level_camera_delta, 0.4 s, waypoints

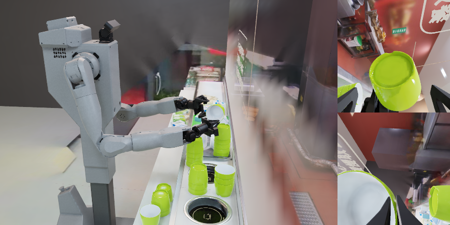R 286 682 1711, 84 -17 52, 17 98 5, 7. L 243 640 1837, 74 -8 -67, -17 -98 -7, 89. Base. Camera 989, 0 34 94, 100 0 0

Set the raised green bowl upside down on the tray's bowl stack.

R495496513510500499493 L496496493490501503501 B500500500
